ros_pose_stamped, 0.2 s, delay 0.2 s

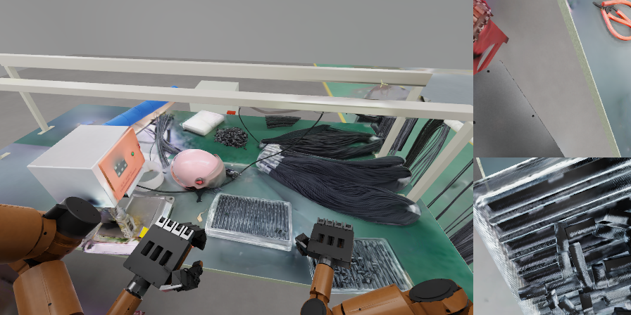R 497 -331 15, 6 -12 -99, -43 89 -14, 29, tips -97 -80 142, -92 -107 142, -65 -122 144, -37 -90 42, -19 -109 35. L 397 115 159, 17 -37 -92, 98 17 11, 41, tips -94 77 146, -98 118 149, -73 135 148, -37 90 43, -18 109 35. Base. Head 0 39. Camera 95 -1 787, 78 0 -63, 0 -100 0
right_pose: {position: {x: 0.4975, y: -0.3308, z: 0.0151}, orientation: {x: -0.221, y: 0.973, z: -0.066, w: 0.018}}
right_gripper: {position: 0.0285}
right_thumb: {thumb_x: -0.0974, thumb_y: -0.0803, thumb_z: 0.1424}
right_index: {index_x: -0.0919, index_y: -0.1072, index_z: 0.1423}
right_middle: {middle_x: -0.0651, middle_y: -0.1217, middle_z: 0.1437}
right_ring: {ring_x: -0.0374, ring_y: -0.0904, ring_z: 0.0419}
right_little: {little_x: -0.0185, little_y: -0.1089, little_z: 0.0353}
left_pose: {position: {x: 0.3971, y: 0.1153, z: 0.1591}, orientation: {x: 0.640, y: 0.740, z: -0.086, w: 0.187}}
left_gripper: {position: 0.0408}
left_thumb: {thumb_x: -0.0944, thumb_y: 0.0765, thumb_z: 0.1464}
left_index: {index_x: -0.0983, index_y: 0.1180, index_z: 0.1488}
left_middle: {middle_x: -0.0733, middle_y: 0.1348, middle_z: 0.1480}
left_ring: {ring_x: -0.0366, ring_y: 0.0903, ring_z: 0.0430}
left_little: {little_x: -0.0185, little_y: 0.1092, little_z: 0.0346}
base: {forward: 0.0000, left: 0.0000, turn_left: 0.000}
head: {pan: 0.000, tilt: 0.685}

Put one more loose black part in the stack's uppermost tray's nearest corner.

right_pose: {position: {x: 0.4980, y: -0.3309, z: 0.0152}, orientation: {x: -0.221, y: 0.973, z: -0.065, w: 0.019}}
right_gripper: {position: 0.0222}
right_thumb: {thumb_x: -0.0970, thumb_y: -0.0798, thumb_z: 0.1430}
right_middle: {middle_x: -0.0608, middle_y: -0.1153, middle_z: 0.1414}
right_ring: {ring_x: -0.0376, ring_y: -0.0906, ring_z: 0.0418}
right_little: {little_x: -0.0187, little_y: -0.1090, little_z: 0.0350}
left_pose: {position: {x: 0.3971, y: 0.1153, z: 0.1592}, orientation: {x: 0.640, y: 0.741, z: -0.086, w: 0.186}}
left_gripper: {position: 0.0398}
left_thumb: {thumb_x: -0.0946, thumb_y: 0.0765, thumb_z: 0.1464}
left_index: {index_x: -0.0985, index_y: 0.1182, index_z: 0.1487}
left_ring: {ring_x: -0.0367, ring_y: 0.0905, ring_z: 0.0433}
left_little: {little_x: -0.0184, little_y: 0.1092, little_z: 0.0349}
base: {forward: 0.0000, left: -0.0001, turn_left: -0.001}
